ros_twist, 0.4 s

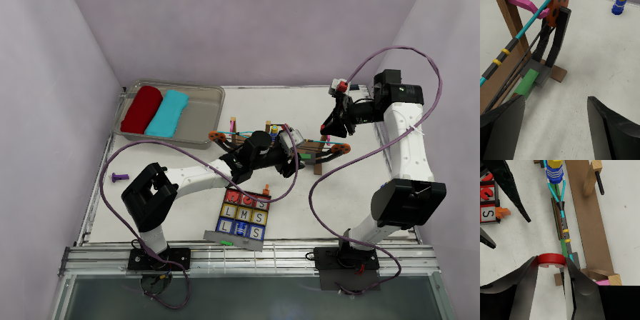R 328 -222 281, 28 80 -54, 94 -33 -1, 25. L 279 -148 191, 35 -90 -25, -93 -36 0, 59. Camera -172 23 944, 51 2 -86, 0 -100 -2

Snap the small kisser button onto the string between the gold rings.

right_twist: {linear: {x: 0.045, y: 0.028, z: -0.125}, angular: {x: 0.12, y: 0.21, z: 0.21}}
right_gripper: {position: 0.000}
left_twist: {linear: {x: 0.000, y: 0.000, z: 0.000}, angular: {x: 0.00, y: 0.00, z: -0.01}}
left_gripper: {position: 0.060}
